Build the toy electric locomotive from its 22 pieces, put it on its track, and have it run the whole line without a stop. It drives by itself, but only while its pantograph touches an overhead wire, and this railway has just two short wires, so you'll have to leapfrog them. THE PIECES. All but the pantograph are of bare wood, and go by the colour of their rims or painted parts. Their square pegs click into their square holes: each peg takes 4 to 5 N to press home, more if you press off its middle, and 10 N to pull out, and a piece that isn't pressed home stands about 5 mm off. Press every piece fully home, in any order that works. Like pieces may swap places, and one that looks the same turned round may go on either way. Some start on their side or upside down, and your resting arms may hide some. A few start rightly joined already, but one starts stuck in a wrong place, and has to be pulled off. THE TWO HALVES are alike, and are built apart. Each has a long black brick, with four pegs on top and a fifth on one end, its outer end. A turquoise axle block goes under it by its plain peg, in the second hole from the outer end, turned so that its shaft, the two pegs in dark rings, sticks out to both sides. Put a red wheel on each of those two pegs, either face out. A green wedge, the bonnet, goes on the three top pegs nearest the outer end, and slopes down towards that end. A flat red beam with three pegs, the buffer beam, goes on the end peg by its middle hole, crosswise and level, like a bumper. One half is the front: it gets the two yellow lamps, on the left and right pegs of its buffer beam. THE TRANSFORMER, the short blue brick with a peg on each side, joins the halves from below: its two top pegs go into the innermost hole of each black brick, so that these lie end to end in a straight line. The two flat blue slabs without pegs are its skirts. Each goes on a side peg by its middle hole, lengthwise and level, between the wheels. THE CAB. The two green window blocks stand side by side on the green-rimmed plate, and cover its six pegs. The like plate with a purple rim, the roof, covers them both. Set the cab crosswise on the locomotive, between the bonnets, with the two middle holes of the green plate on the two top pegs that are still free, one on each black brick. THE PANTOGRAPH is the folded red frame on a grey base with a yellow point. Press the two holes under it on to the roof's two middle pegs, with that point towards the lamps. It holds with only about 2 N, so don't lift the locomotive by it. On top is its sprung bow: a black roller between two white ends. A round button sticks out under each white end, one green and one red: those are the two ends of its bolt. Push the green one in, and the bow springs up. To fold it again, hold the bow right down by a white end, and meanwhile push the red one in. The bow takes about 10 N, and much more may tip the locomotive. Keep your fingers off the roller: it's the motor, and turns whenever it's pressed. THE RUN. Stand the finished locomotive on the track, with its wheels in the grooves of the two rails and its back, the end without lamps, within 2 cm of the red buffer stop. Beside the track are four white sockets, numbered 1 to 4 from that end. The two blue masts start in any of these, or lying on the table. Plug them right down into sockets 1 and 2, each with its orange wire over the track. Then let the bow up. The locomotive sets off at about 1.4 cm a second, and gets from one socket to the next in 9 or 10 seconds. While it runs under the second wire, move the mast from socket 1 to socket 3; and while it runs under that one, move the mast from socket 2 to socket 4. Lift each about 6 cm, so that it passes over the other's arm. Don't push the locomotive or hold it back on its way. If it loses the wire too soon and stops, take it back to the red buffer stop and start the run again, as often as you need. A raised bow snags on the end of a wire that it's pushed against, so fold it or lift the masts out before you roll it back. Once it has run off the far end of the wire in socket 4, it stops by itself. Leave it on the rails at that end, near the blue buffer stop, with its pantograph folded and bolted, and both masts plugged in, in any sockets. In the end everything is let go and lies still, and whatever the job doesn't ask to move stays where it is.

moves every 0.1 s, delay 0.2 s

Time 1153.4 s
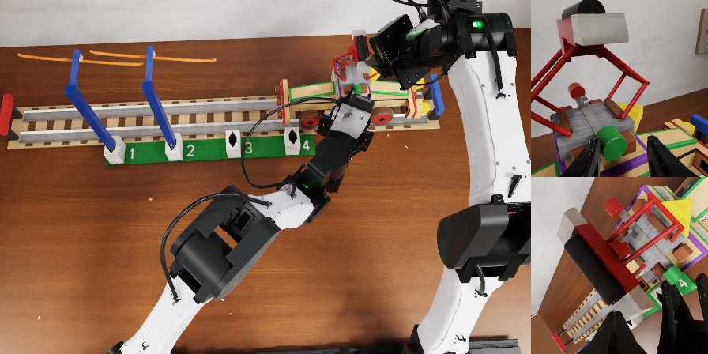C569 R546662371460579546552561440000 L547683368541495591591501459030

hold
hold
hold
L498500501501497500500
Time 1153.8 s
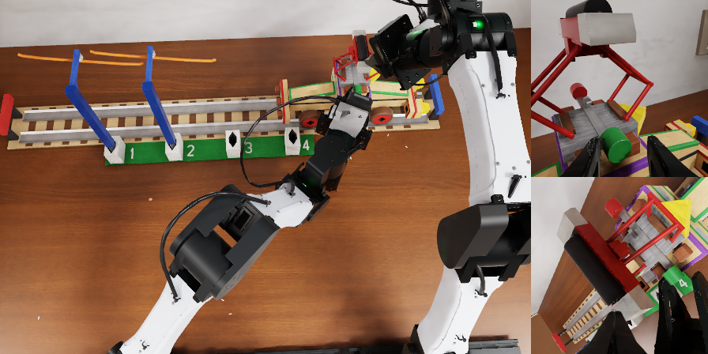C569 R546662371460579546552561440000 L546683369541495591591500459030

L495500503501495500500
L495500503500496500500
L496499502500496500500
L496499501500497500500
L497500501
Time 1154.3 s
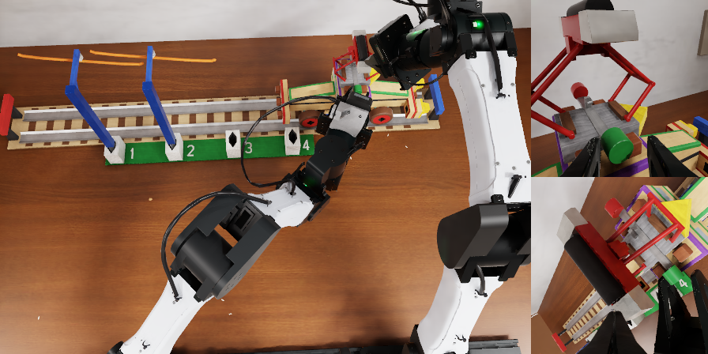C569 R546662371460579547552561440000 L546684369540495591592500460030

L497500501
L498501500500498500494
L499501500500499500494
L498501500500498500489
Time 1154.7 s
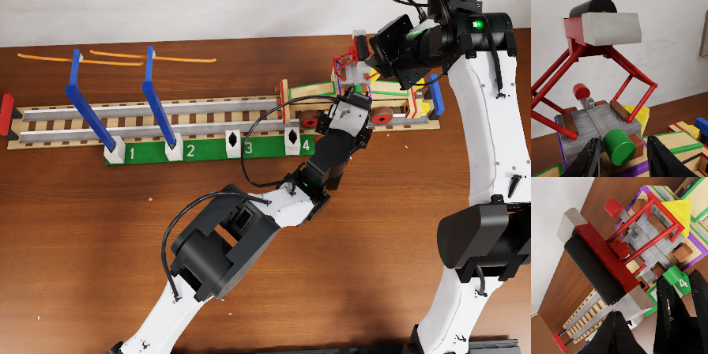C569 R546662371460579547552561440000 L546683369540494592592499460029

L498500500500498500489
L499500500500499500489
L499500499500499500490
L499500499500499500494
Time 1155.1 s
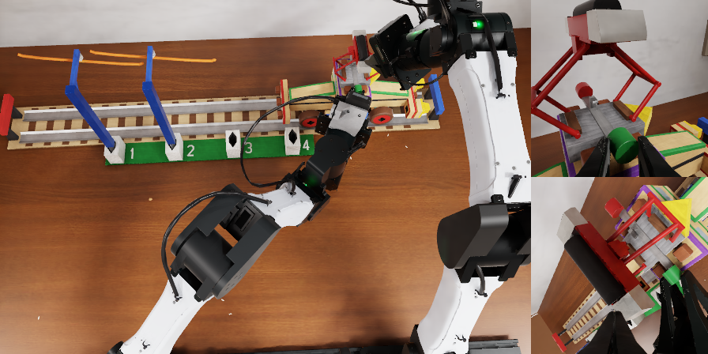C569 R546662371460579547552561440000 L546684370539495592592499461019

L499500499500499500494
L499500499500499500494
L499500499500499500504
hold
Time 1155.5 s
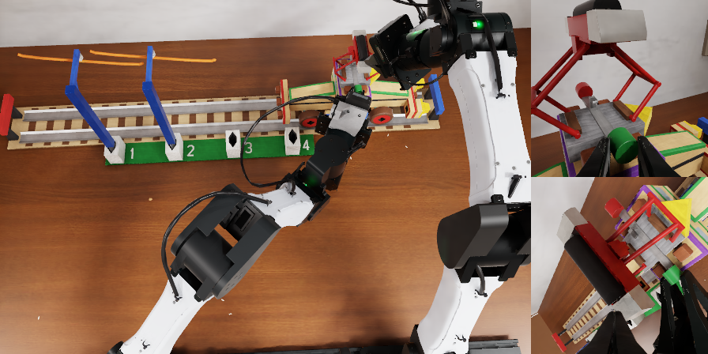C569 R546662371460579547552561440000 L545684370539495592592499461018

hold
R499504500
R499509501499500500500
R500517500497501499500
R502526497494501498500
R503533496492502497500
R505536496491502496500
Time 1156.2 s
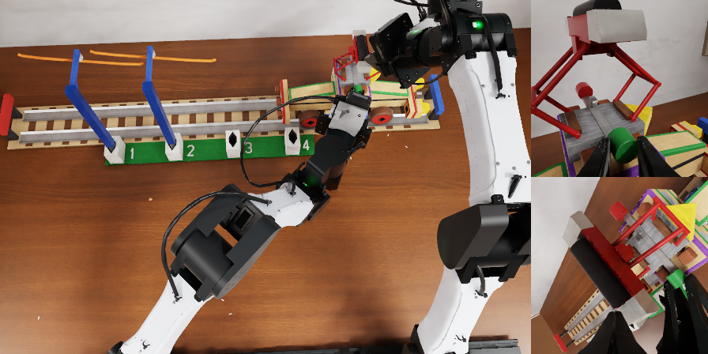C569 R546662372460578547551562441000 L545684370539495592592499461018

R506540496491502495500
R507549494489502495500
R506550494489502495500
R505550495489502496500
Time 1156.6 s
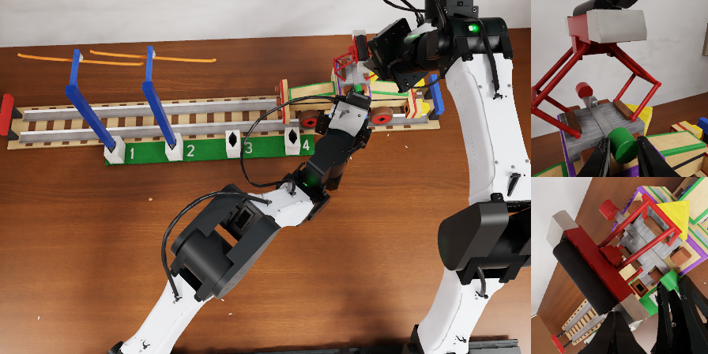C569 R546665372460579547551562441000 L545684370538495592592499461018

R505549495488502496500
R505549495487502496500
R506549495487502496500
R506549495487502496500
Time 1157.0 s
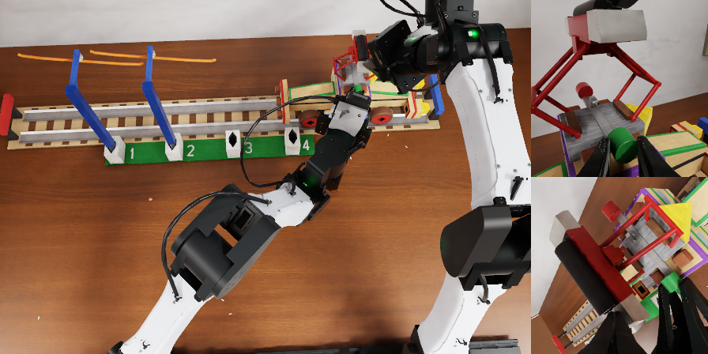C569 R546665372460577549551563442000 L545684370538495592592499462018

R506549495487502495500
R506549495487502495500
R506549495487502495500
R506549495487502495500
R506549495487502495500
R506549495487502495500
R506548495487502495500
R506547495487502495500
R506547495487502495500
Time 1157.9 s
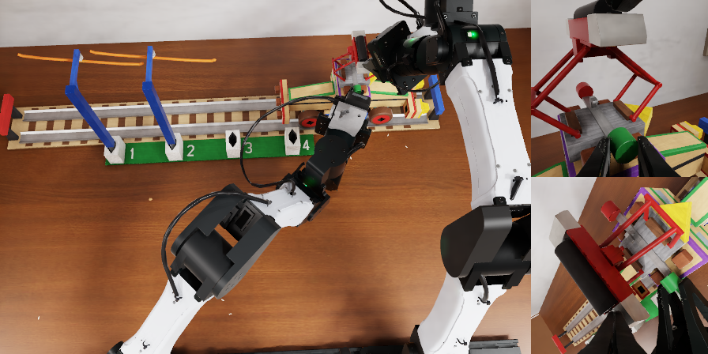C569 R545665372459577549551563442000 L545684370538494592592499462018

R506547495487502495500
R506552495487502495500
R505558495487502494500
R506563494487502495500
R507567493487502496500
R507569492485502494500
R507570491482503492500
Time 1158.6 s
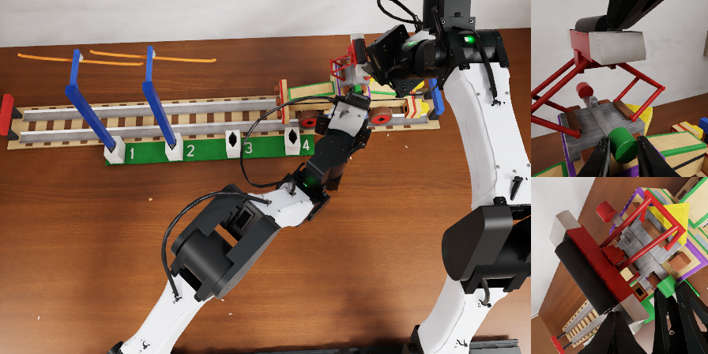C569 R545668372459577549551564443000 L545684370538494592592499462018

R508569490483503493500
R509570491484503494500
R509568489483503493500
R509562489482503492500
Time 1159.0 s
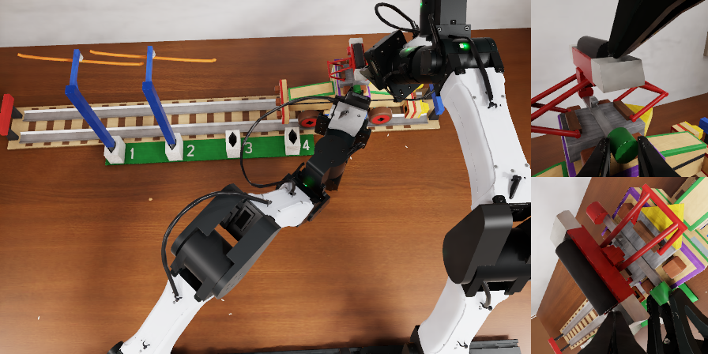C569 R545671372459577549551564443000 L545684370538494592593499462018

R509558490484503493500
R509557491485503494500
R507550492487502495500
R506542494489502496500
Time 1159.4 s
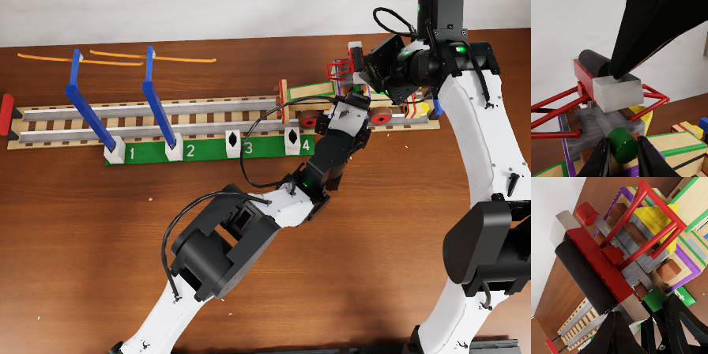C569 R545673372459577549551564442000 L545684370538494592593499462018

R502534497491501498500
R500528500493500499500
R500528500493500499500
R500528499493500499500
R500530499492500499500
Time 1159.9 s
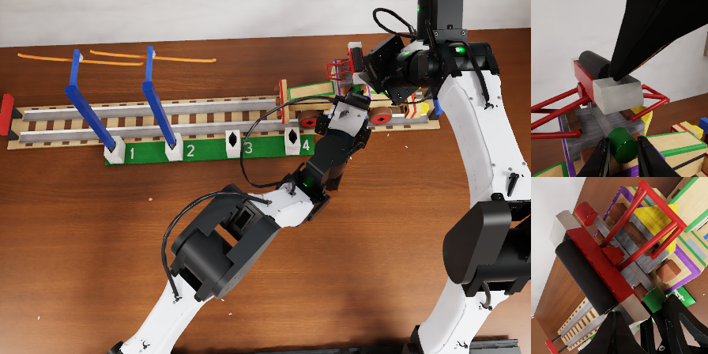C569 R545673372459577549551564442000 L545684370538494592593499462018

R500531499492500499500
R501531499492500499500
R501532499492500499500
R501532498492500498500
R501532498492501498500
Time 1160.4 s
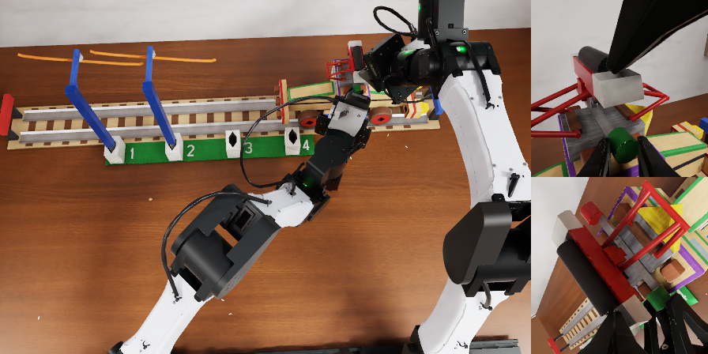C569 R545672372458576549551565443000 L545684370538494592593499462018

R501532499492501498500
R501533498492501498500
R501534498492500498500
R501534498492500498500
R501535498491501498500
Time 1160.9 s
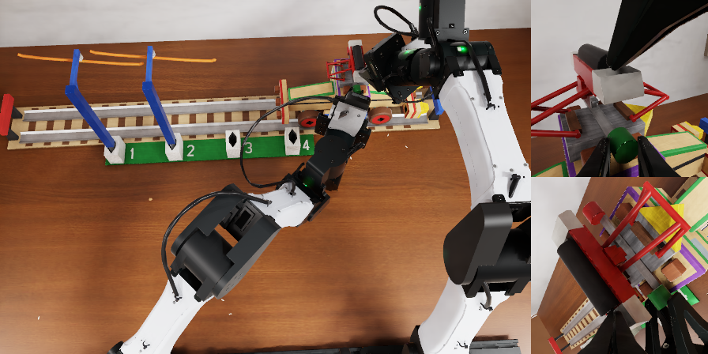C569 R545672372458576550551565443000 L545684370538494592593499462018

R500500500500500500500
hold
R500503500
R501511500
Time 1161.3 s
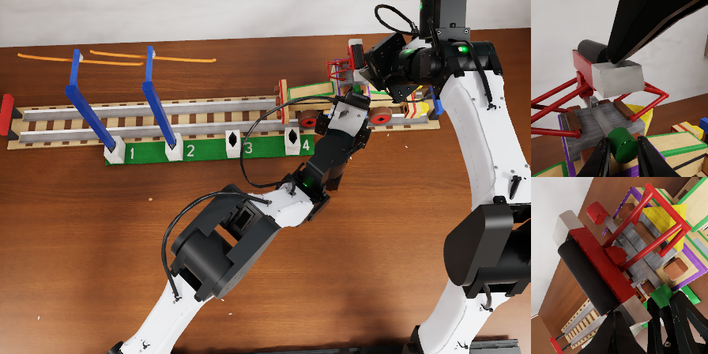C569 R545670372458575551550566444000 L545684370538494592593499462018

R501518500495500499500
R501522500494500499500
R500523500494500499500
R500524500494500499500
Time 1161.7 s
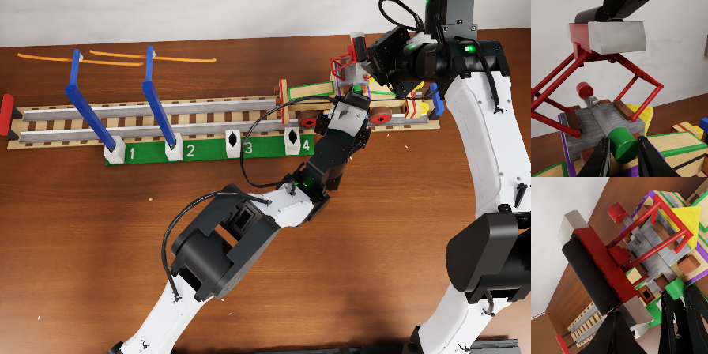C569 R545666372457573554550568447000 L545684370538494592593499462018

R501525500494500499500
R501525500494500499500
R500526500493500499500
R501526500493500498500
R501526500493500498500
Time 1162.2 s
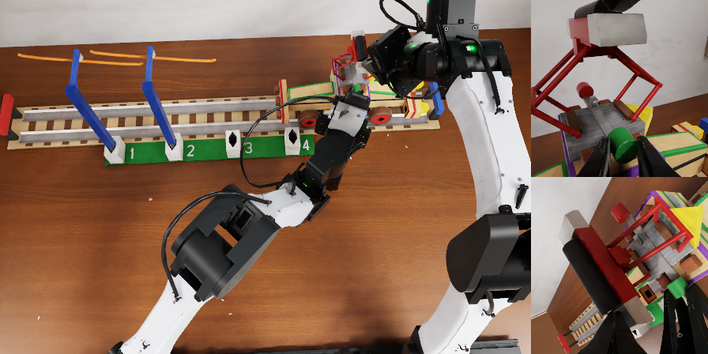C569 R545665372457572554550569448000 L545684370538494593593499462018

R501527500493501498500
R501527500493501498500
R501528500493501498500
R501531500492501498500
R502534499491501498500
R502536499491501497500
R503539499490501497500
R503542499489501497500
R503545498489502497500
R503546498489502497500
R503546498488502497500
R503544498489501497500
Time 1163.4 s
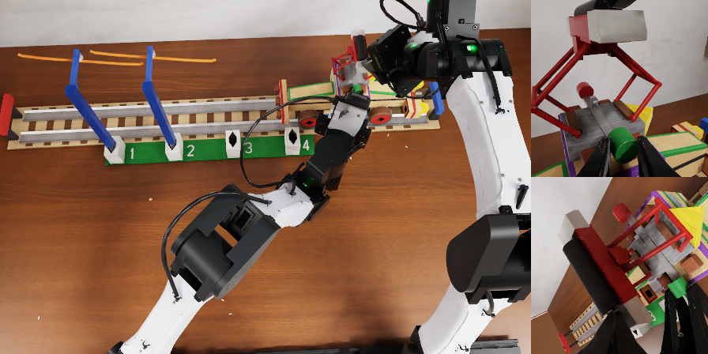C569 R545665372457572554550569448000 L545684370538494593593499462018

R503543498489501496500
R503543498489501496500
R504543498489501497500
R503543498489501497500
R503543498489501497500
R503543498489501497500
R503543498489501497500
R503543498489501496500
R503543498489501497500
R504543498489501497500
R504543498489501497500
R503543498489501497500
R503543498489501497500
R503543498489501496500
R504543498489501497500
R503543498489501497500
R503543498489501497500
R503543498489501497500
R503543498489501496500
R503543498489501497500
R503543498489501497500
R504543498489501497500
R504543498489501497500
R503543498489501496500
R503543498489501497500
R503543498489501497500
R503543498489501497500
R503543498489501497500
R503543498489501497500
R503543498489501497500
R503543498489501497500
R504543498489501497500
R503543498489501497500
R503543498489501497500
R503543498489501497500
R504543498489501497500
R504543498489501497500
R500500500500500500500
hold
R500502500
R501505500
R501504501
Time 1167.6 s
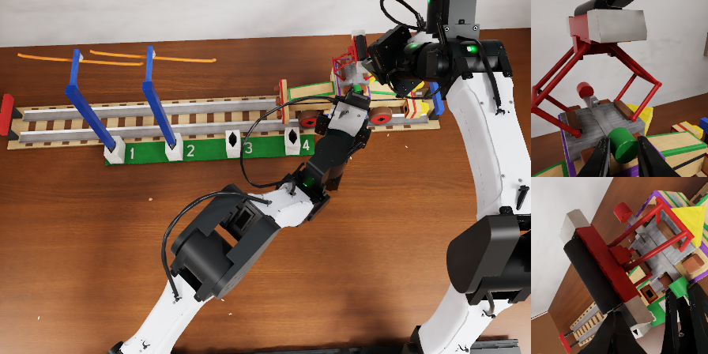C569 R545665372457572555550569448000 L545684370538495592593499462018

R501508500
R502511500497501499500
R502514500496501499500
R502516500496501498500
R503519499495501498500
R503520499495501498500
R502520499495501498500
R503520499495501498500
R503520499495501498500
R503520499495501498500
R503520499495501498500
R503520499495501498500
R503519499495501498500
R503519499495501498500
R502519499495501498500
R502519499495501498500
R503519499495501498500
R503519499495501498500
R503519499495501498500
R502519499495501498500
R502519499495501498500
R503519499495501498500
R503519499495501498500
R502519499495501498500
R503518499495501498500
R503519499495501498500
R502519499495501498500
R503518499495501498500
R502518499495501498500
R502518499495501498500
R503518499495501498500
R503518500495501498500
R503518500495501498500
R502518500495501498500
R503518500495501498500
R503518500495501498500
R502518500496501498500
R502518500496501498500
R503519499495501498500
R503518499495501498500
R502518499495501498500
R503518500495501498500
R503518499495501498500
R502518500495501498500
R503518500495501498500
R503526499494501498500
R504533499493502497500
R504541497491502496500
R505545497490502496500
R506549496489502494500
R506552495487502493500
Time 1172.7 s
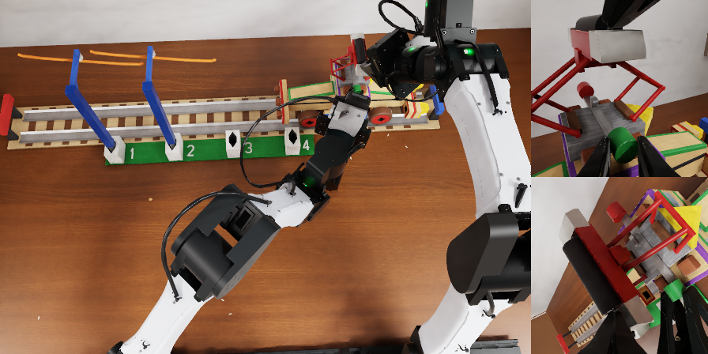C569 R545667372457572554550569447000 L545684370538495592593499462018

R506553495489502494500
R507555495491502495500
R507554494489502494500
R507550493487502492500
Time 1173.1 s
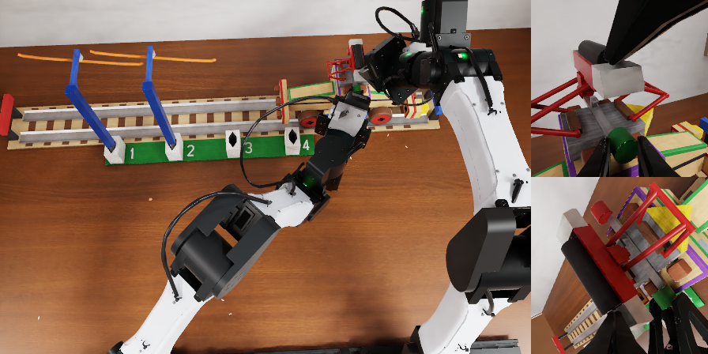C569 R545672372457573553550568446000 L545684370538495592593499462018

R508548493486502491500
R508548493486502490500
R508547492489502492500
R509548492490503494500
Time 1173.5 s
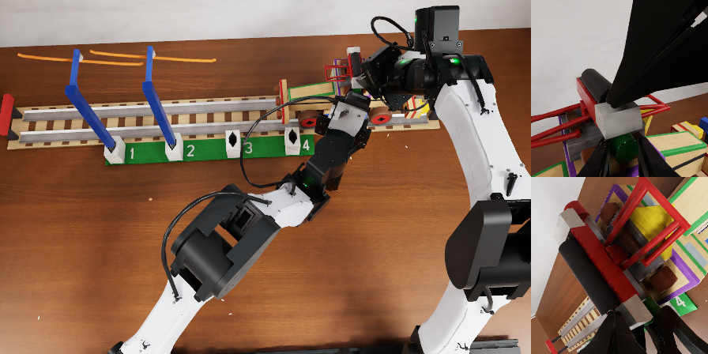C569 R545677372458575550550566444000 L545684370538495592593499462018

R509550490491503495500
R510552490491503496500
R510553490487503494500
R509554489483503493500
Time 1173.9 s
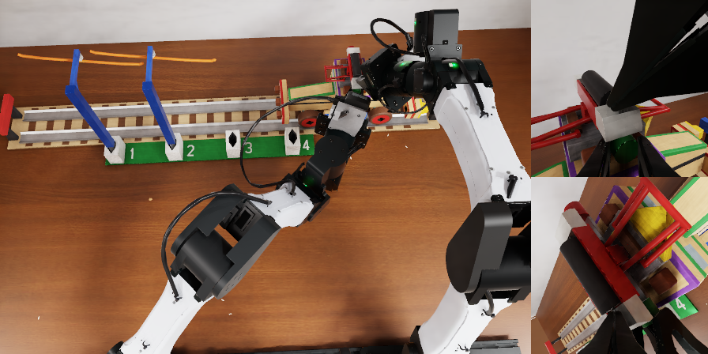C569 R545678372458574553550568446000 L545684370538495592593499462018

R509553490481502491500 L503500498
R510553490481503490500 L505500497
R510553490484503492500 L505500495
R510553490488503493500 L506500493500498500500
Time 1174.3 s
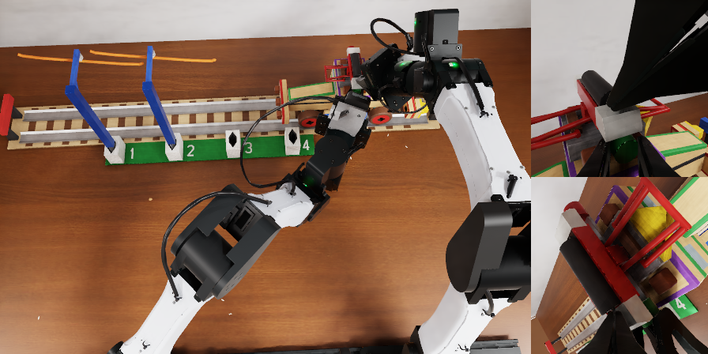C569 R545678372458575552550566445000 L545684370538495592593499462018

R510554490489503494500 L506500491500496500500
R510552490491503495500 L506500490500495499500
R510553490487503494500 L505500491500496499500
R509554490483503493500 L505500493
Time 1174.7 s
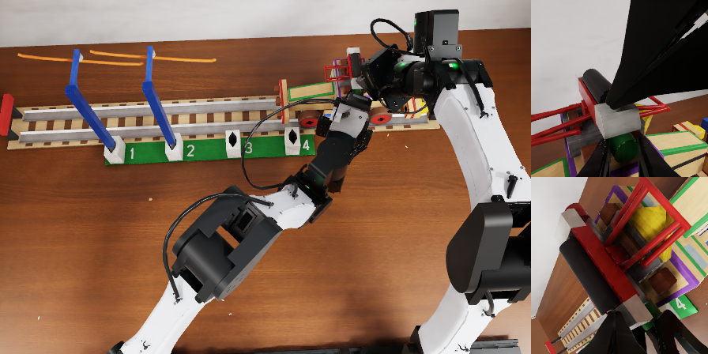C569 R545678372458574553550568446000 L545684369535495594594499465018

R509553490482503492500 L505500494
R510553491482503491500 L505500495
R510553491484503492500 L505500496
R510553491487503493500 L505500496
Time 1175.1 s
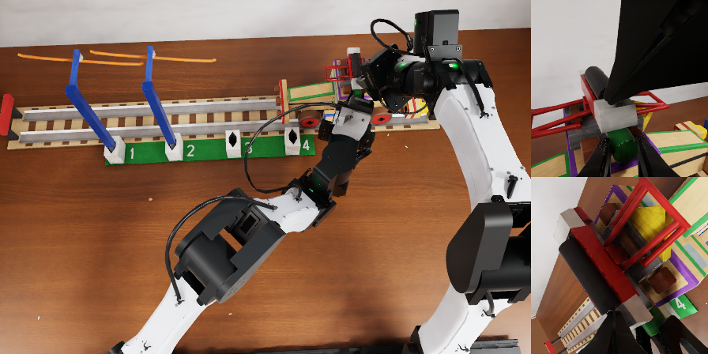C569 R545678372458574552550567445000 L545684368532495595595499468018

R509546492489502493500 L504500497
R508539493490502494500 L504500497
R507536494490502494500 L503500498
R507535494490502494500 L503500498
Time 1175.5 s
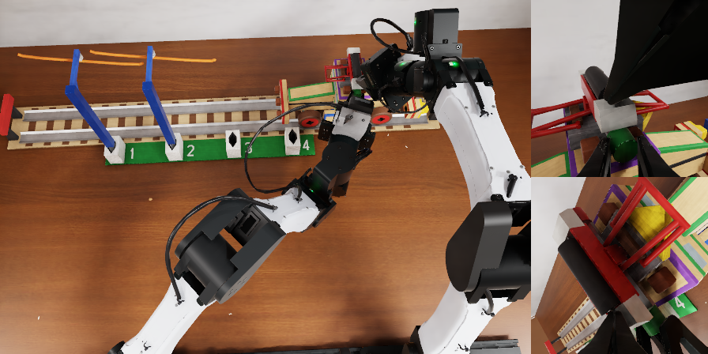C569 R545678372458575552550567445000 L545684368531495595595499468018

R506532495491502495500 L503500498
R506529496493502495500 L503500498
R505526497494501496500 L503500498
R504524497494501496500 L503500499
R504521498495501496500 L503500499
R503518499497501497500 L503500499
R503518499497501497500 L502500499
R503519498496501497500 L502500499
R503519498496501497500 L502500499
R503519498495501497500 L502500499
R503519498495501497500 L502500499
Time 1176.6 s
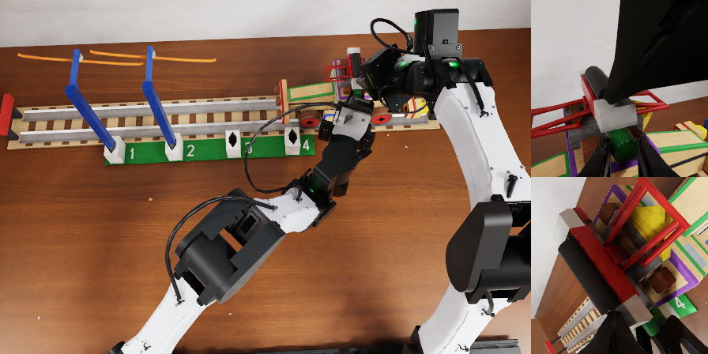C569 R545678372458574552550567445000 L545684368531495595595499468018

R503519498496501497500 L502500499
R503519498496501497500 L502500499
R503519498495501497500 L502500499
R503519498496501497500 L502500500
R503519498496501497500 L502500500
R503519498496501497500 L502500500
R503519498495501497500 L502500500
R503519498495501497500 L502500500
R502510499499500498500 L502500499500501500514
R501501501502500500500 L502500499500501500511
R500493500504500502500 L501501500500500500505
R501485500505500503500 L497503502
R500476499507500506500 L496503499
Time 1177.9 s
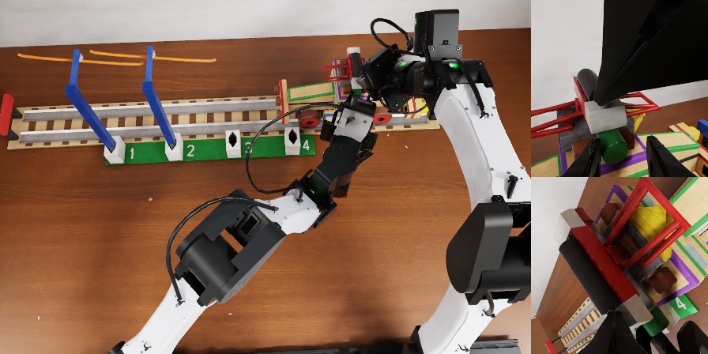C569 R545677372458574553550567446000 L546683367533494594594498467029

R498467499510499508500 L496503496
R499459498511499509500 L494506490
R499450498512499509500 L492506484498499502500
R498445498513499509500 L488500477498498502500
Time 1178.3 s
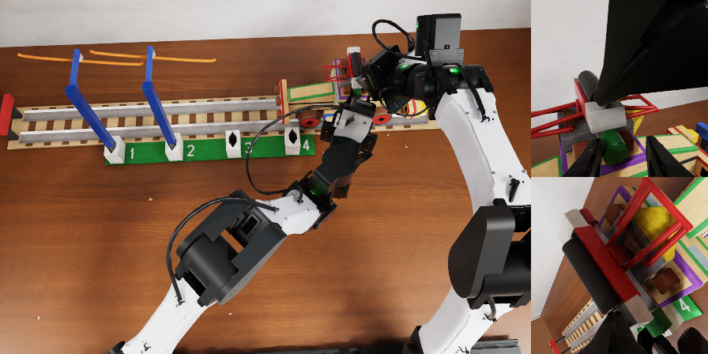C569 R545677372456571555548570447000 L546683366533492594594498466029

R497443499515498509500 L485489476500497500500
R497448498513498508500 L485477484502496498500
R497455496511498507500 L484476487502495498500
R497459496510498506500 L482481489501494499500
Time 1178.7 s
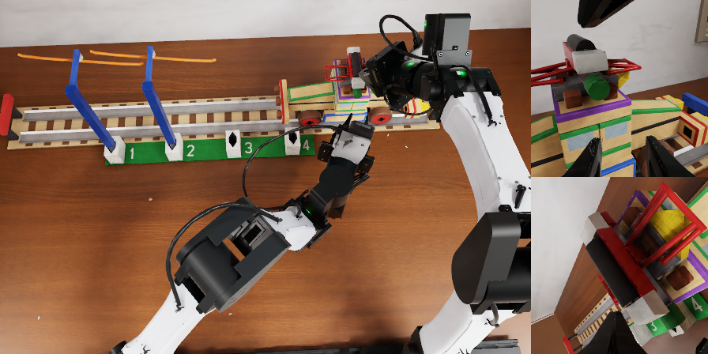C569 R545673372454567558544574450000 L546689357537497593593500463028

R497459497511498505500 L483485489501494499500
R498457497511498505500 L484485491501495499500
R498457497511498505500 L485485494501495499500
R498458497510498505500 L485485495501494499500
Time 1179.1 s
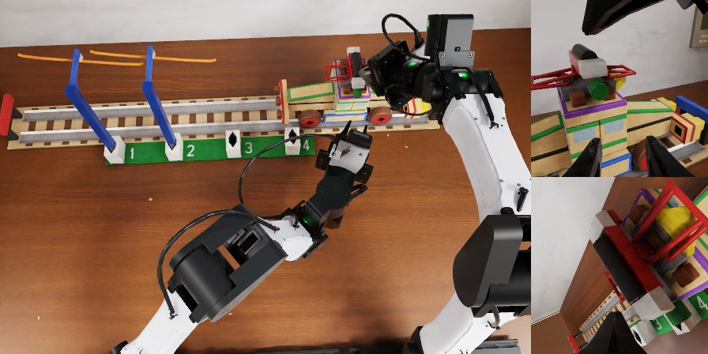C569 R545672372453565559543576451000 L545687352537495593593499463028

R498460497510498504500 L485484495501494499500
R498460497510498504500 L486485495501495500500
R498460497510498504500 L486485497501495499500
R498460497510498504500 L487485500501495499500
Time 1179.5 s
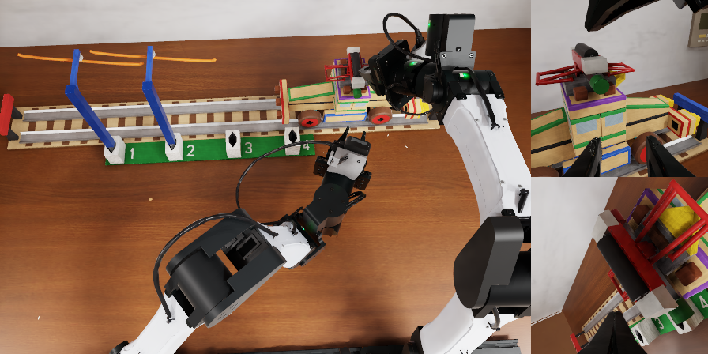C569 R545671372452565560542576451000 L543686349537496593593499463028

R498461497510498504500 L488486501501495499500
R498460497510497504500 L488486502501495499500
R499465497509498503500 L488486502501495499500
R498472498507498502500 L489486503501495499500
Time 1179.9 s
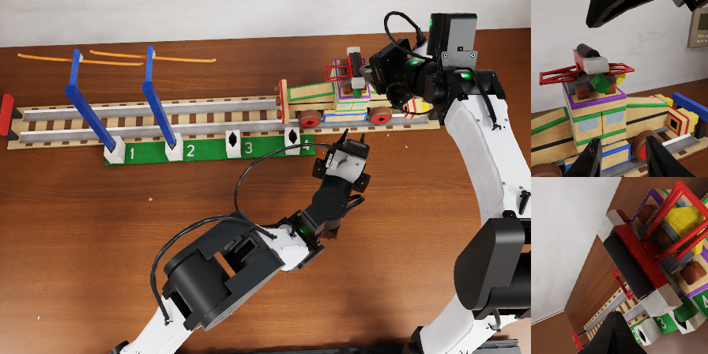C569 R545669372451563561542578453000 L543686348537496593593499463028

R499474498507498502500 L489486503501495499500
R499474498507498502500 L489486503501495499500
R499474498507498502500 L489486503501495499500
R499474499507498502500 L489486503501495499500
R499474499507498502500 L489486503501495499500
R499476499506499502500 L491489503501496500500
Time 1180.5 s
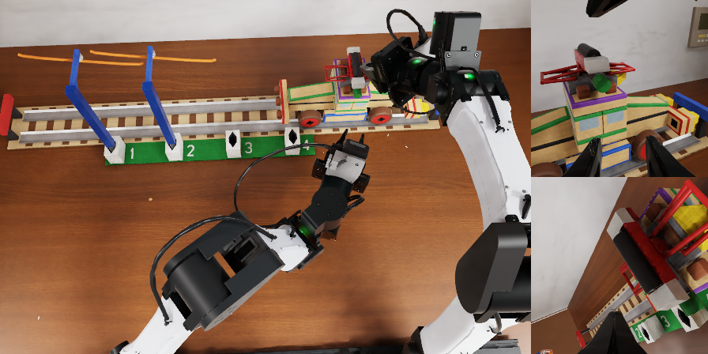C569 R545667372451562561541579454000 L542686347536496593593499464028

R498479499505499501500 L493496503500497501500
R499480500505499501500 L496502502
R499480500505499501500 L497504501
R499479500505499501500 L498503501
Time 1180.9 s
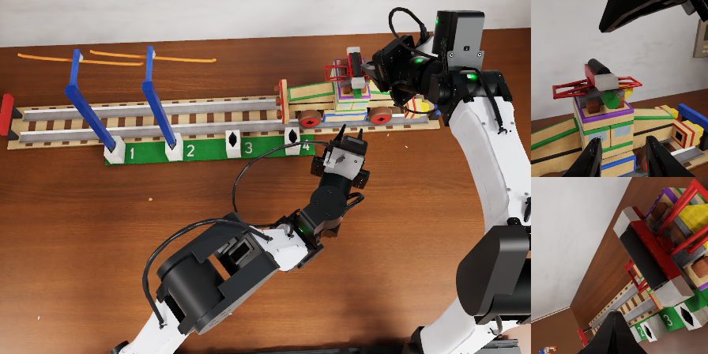C569 R545666372450561562541579455000 L541682348534493594594498466028

R499480500505499501500 L498503501
R499479500505499501500 L498502501
R499479500505499501500 L498502502
R499479500505499501500 L498502502
R499479500505499501500 L498502501
R499480500505499501500 L498502501
R499480500505499501500 L498502501
R499484501504499501500 L498502501
R500487502504499500500 L498502501
